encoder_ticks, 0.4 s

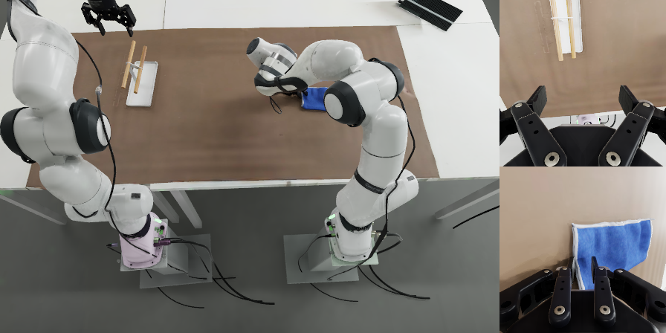R joints 18 26 11 -106 -38 103 54, 528 -261 22, -5 -62 -78, -8 -78 63, 27. L joints -2 -3 -3 -89 -1 83 5, 521 395 377, -5 -1 -100, -11 -99 2, 89. Camera -309 -11 1167, 40 -1 -91, -3 -100 0
2250,2343,2179,838,1621,3225,2665,27,2020,2010,2018,1037,2036,2997,2105,89

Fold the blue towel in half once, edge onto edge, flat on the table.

2239,2318,2181,808,1623,3241,2655,27,2020,2010,2018,1037,2036,2997,2105,89
